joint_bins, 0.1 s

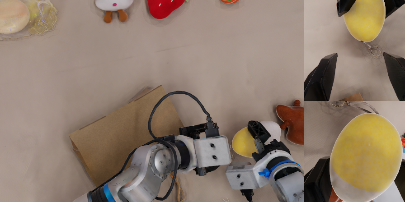R joints -88 -88 112 -39 7 45 3, 302 -215 58, 73 3 -68, 65 28 70, 64. L joints -66 15 -49 6 -14 42 -36, 298 -132 77, 19 -78 -60, -95 -1 -30, 56. Camera 141 23 817, 34 -6 -94, -17 -99 0

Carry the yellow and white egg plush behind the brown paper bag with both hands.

128 128 128 128 128 128 128 78 127 120 126 141 130 121 129 172
